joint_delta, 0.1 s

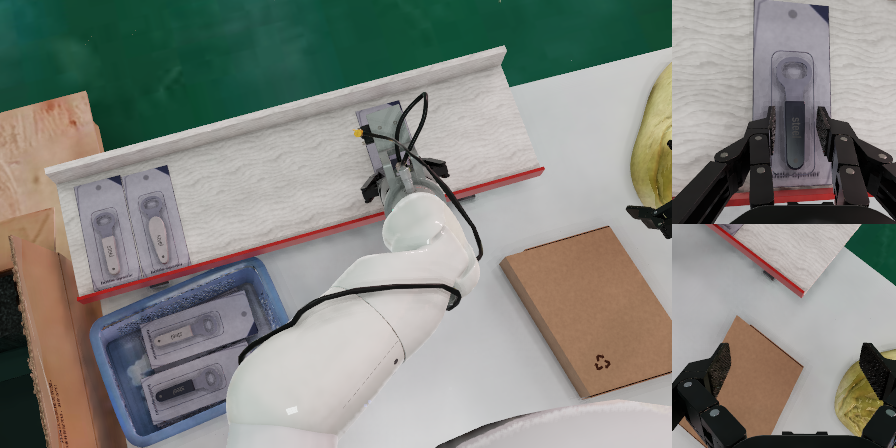R joints -53 12 90 73 -70 -79 43, 432 -379 295, 41 34 -85, 63 -77 0, 97. L joints 82 -110 -85 -37 127 57 -162, 588 -123 118, 51 -14 -85, 1 -99 16, 33. Camera 226 73 1201, 27 -7 -96, -27 -96 0

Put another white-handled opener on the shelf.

L490514495474493510516501
